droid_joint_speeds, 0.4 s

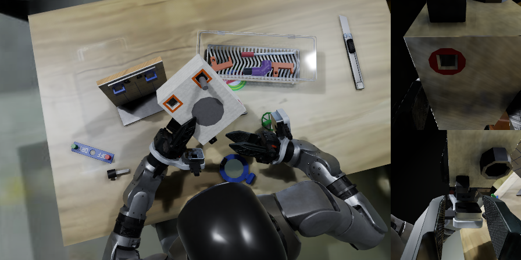R joints 31 -34 -6 -29 77 21 56, 162 -100 148, 56 77 30, 64 -18 -75, 34. L joints -20 30 -37 -15 88 -7 30, 244 -47 184, 37 -80 47, 63 -16 -76, 60. Camera 100 19 931, 15 -8 -99, -46 -89 0

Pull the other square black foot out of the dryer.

[-0.05, 0.03, 0.05, -0.04, -0.01, 0.00, -0.10, 0.58, 0.00, 0.00, 0.00, 0.00, 0.00, 0.01, 0.00, 0.77]
